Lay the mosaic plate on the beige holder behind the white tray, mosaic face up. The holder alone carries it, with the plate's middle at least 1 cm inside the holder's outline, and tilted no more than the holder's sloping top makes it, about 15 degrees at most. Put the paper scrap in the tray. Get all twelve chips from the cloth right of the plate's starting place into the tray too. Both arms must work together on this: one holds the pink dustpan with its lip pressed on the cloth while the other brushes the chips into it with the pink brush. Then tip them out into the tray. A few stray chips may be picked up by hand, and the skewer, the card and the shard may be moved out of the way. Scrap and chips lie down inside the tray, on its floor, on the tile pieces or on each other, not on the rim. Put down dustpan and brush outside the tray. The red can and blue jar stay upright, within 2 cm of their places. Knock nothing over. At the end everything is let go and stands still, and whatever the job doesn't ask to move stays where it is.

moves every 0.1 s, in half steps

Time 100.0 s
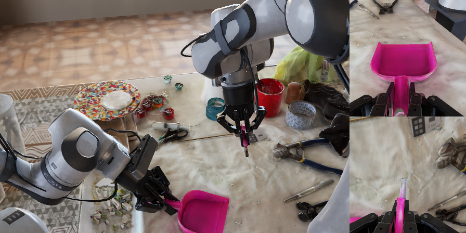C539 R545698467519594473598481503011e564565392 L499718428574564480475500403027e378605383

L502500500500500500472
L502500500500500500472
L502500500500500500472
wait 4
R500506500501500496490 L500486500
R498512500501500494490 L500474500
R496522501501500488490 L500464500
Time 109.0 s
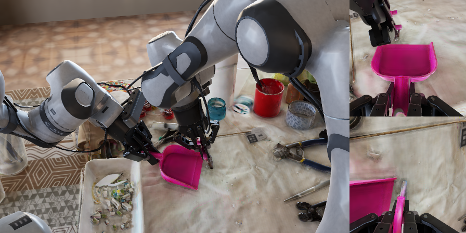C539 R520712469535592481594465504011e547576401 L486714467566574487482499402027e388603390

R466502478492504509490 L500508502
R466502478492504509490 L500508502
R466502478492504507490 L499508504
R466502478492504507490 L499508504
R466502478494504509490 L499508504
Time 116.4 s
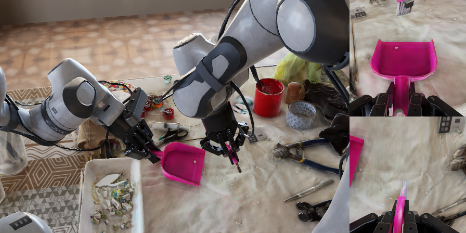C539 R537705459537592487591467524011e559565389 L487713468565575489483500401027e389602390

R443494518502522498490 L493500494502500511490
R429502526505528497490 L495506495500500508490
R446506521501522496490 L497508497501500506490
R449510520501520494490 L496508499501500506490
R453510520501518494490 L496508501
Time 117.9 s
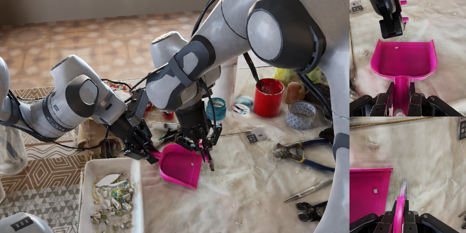C539 R521711465533593483594467504011e551573398 L486713468561578489483499401027e391599390

R500510502 L504500499
R500510502 L504500499
R498512502 L504500499
R497512503
R499508504
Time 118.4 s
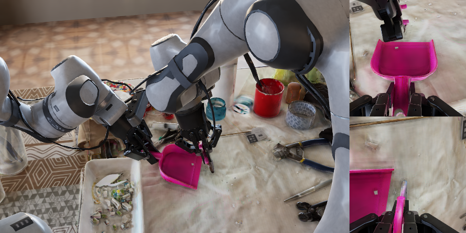C539 R521712465533593483594467504011e550574399 L486714468561578489483499401027e391599390

R500506502
R500506502
R500506502
R500506502
R500506502
R500506502
R500506502
R502506502
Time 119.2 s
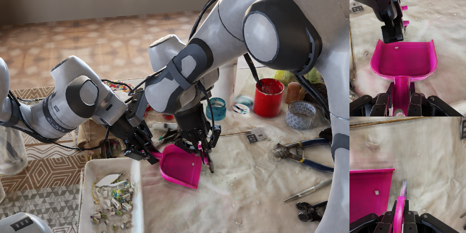C539 R521712465534593483594466503011e549574399 L486714468561578489483499401027e391599390

R502506502
R502506502
R502506502
R502506502
R500504502 L500500500
R495504503
R491504502500500502490 L500502500
R487504501
R483504502 L500502500
R477504501501500504490 L500504502
R475504501 L500504502
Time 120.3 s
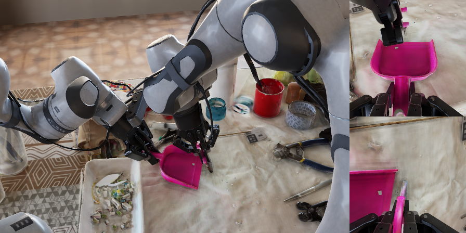C539 R519712465534593484594466503011e549574398 L486714467562578489483499401027e391599390

R474504498 L498504502
R472502496499502506490 L498506502
R472502496497502505490 L498506502
R473502494497502505490 L498506502
R471502492496502507490 L498508502
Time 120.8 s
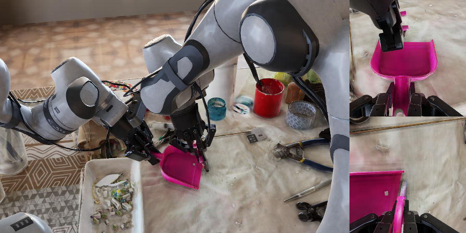C539 R517712466533593486594467504011e548574398 L487714467562577489484499401027e391600390

R471502492496502507490 L496508501
R470502489496502507490 L496508501
R470500489496504511490 L496508501
R470498489495504513490 L496508501
R466496488495504515490 L496508501
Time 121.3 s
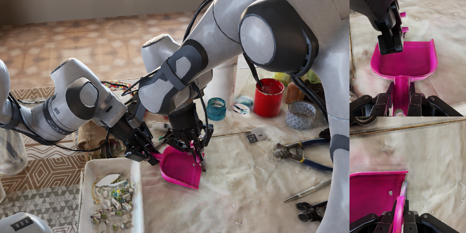C539 R515712466532594486595468503011e548574399 L486715468562577489483499401027e391600390

R464494488494502519490 L498506500
R462492488495502522490
R460490487495500525490 L504502499
R458490487496498530490 L506500499
R454488486495498532490 L508500500
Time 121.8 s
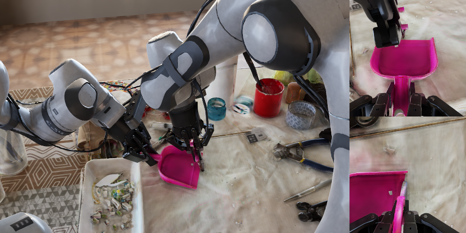C539 R514712467527595484596473502011e549574399 L485715468562578489484499401027e391600390

R450488485497498532490 L509498498
R444488484497496532490 L511498498
R445474482498496526490 L511498498
R443460481499496524490 L511498496
R447440480500496518490 L513498497
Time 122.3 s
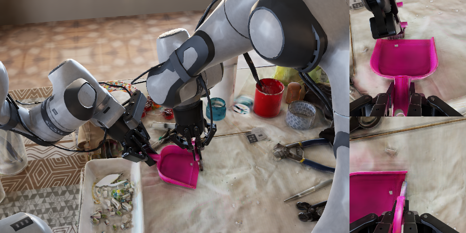C539 R514712467521596483598479502011e552573399 L484716468562578489484499401027e391600390

R451422481499496514490 L513496495
R473426476498494510490 L513496495
R509438475497492503490 L502496500
R546456469497490497490 L491494504
R570470462496486491490 L486496507
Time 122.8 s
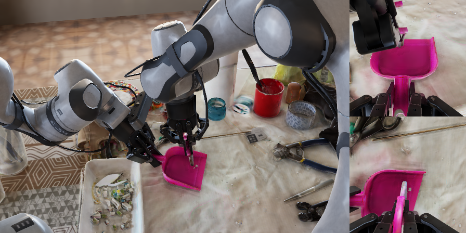C539 R509707466517598486599483504011e553570396 L488716467562578488482499402027e392600391

R595476459497480487490 L487496505
R609476458498476483490 L489496502
R594472463499478487490 L494498499
R596472461499478487490 L501498496
R592472465500478490490 L503498495
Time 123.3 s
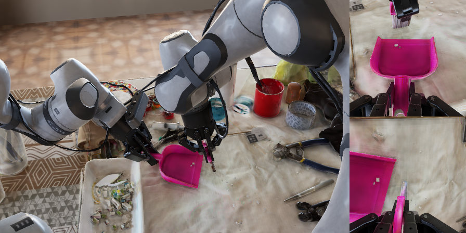C539 R523708462528595487595474514011e555568393 L486715468562578489483500401027e391600391

R585472467502480490490 L503498495
R578474470502480492490 L503500495
R570472470502482492490 L501502494
R563472473499484494490 L499502494
R552472478501488496490 L499502494
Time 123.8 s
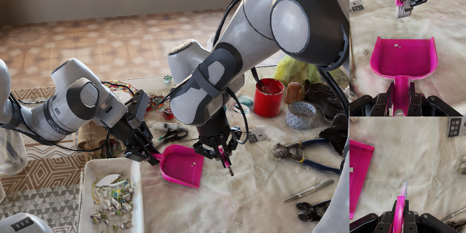C539 R534709459535593491592467522011e557566390 L486715468562578489483499401027e391600391

R545472481500488498490 L499502496
R542472485500490498490
R540470484500490498490
R536470485500490498490
R529476488500492500490
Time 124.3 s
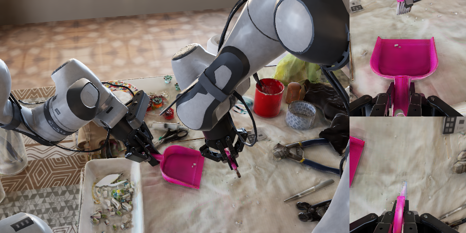C539 R538710458538592493590465525011e558565389 L486715468562578489483499401027e391600391

R523482489500494502490
R521486490
R520484492
R520482492
R520480494
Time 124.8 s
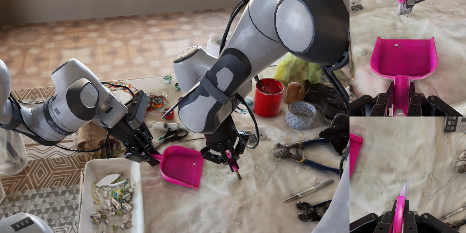C539 R538711457537593493590466525011e559565389 L486715468562578489483499401027e391600391

R519478496
R519478496
R519478496
R517478496
R513480495
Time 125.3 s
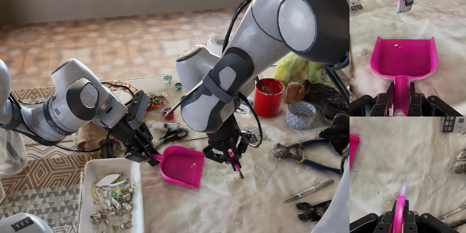C539 R540710457537593493590466527011e560564388 L486715467562578489483499401027e391600391

R508484493
R504490493
R499496494
hold
R498504500
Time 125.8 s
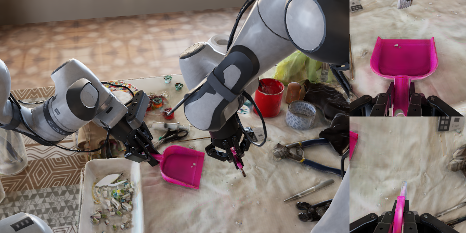C539 R541708456536593494590467527011e561563386 L486715467562578489483499401027e391600391

R498504500
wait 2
R498504502
R499504504
R499504504
R499504504
R499484504 L500486500
R499462506 L500472500
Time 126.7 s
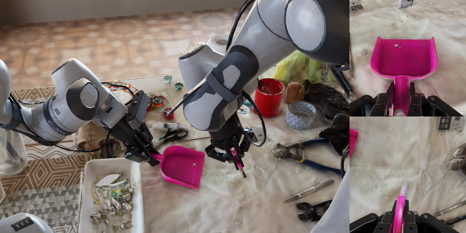C539 R541707456537593493590466527011e561563386 L486715468562578489483499401027e391600390

R497468505 L500462500
R496476501502500500490 L498456498
R497490497503498503490 L501468484498496502490
R499498494 L508480471498494502490
R501502494505498503490 L519490449498486502490
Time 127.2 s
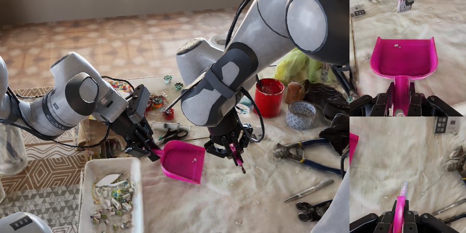C539 R541705457538592494590465527011e561563386 L487710466562578490485499401027e391597388

R501506496507498504490 L530494437500480500490
R499514496507498504490 L536494428500474500490
R497522495507500506490 L537494424500472502490
R497524495505500505490 L533494425502472502490
R497526497505502505490 L527492434501474504490
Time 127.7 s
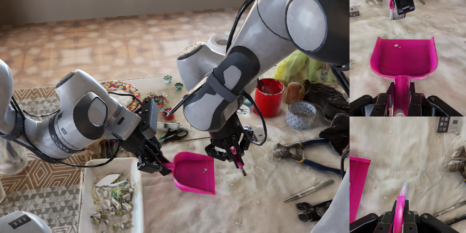C539 R541707456538592495589465529011e561563386 L495711454563578497498498400027e392591385

R496524501505502503490 L520492447501478504490
R497522503505502503490 L513490460501480504490
R497520503505502503490 L510490472503482505490
R495518503505502505490 L508490483503486503490
R495516503505502505490 L504496493502490502490
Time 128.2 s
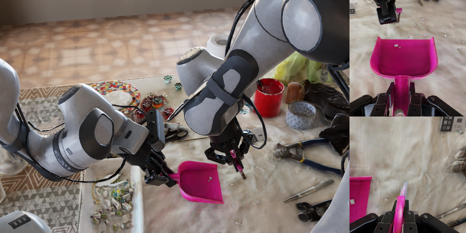C539 R541710456538592495589465529011e560564387 L497711445561579503507498400027e395587383

R497516503505502505490 L502502502502494500490
R497516503505502503490 L502506509
R497516503505502503490 L501510513
R497518503505502503490 L503516513
R497516503505502505490 L508512512
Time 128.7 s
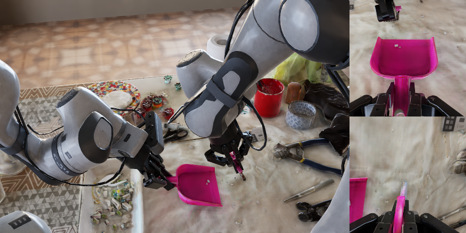C539 R541711456538592496589465529011e560564388 L496713444560580503508498400027e395586383

R497512503505502505490 L512510513
R497510503505502505490 L514508513
R497508503505502503490 L514506513
R497508503505502503490 L514504513
R497508503503502503490 L513502515
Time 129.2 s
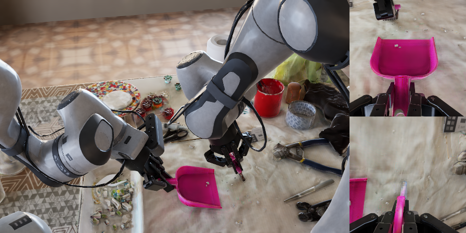C539 R541712456538593496589465529011e560564389 L496714444560580503508498400027e396587383

R498506500 L513502515
R500504500 L514502513
R500504500 L510502510
R500504500 L506500510
R500504498 L502500509
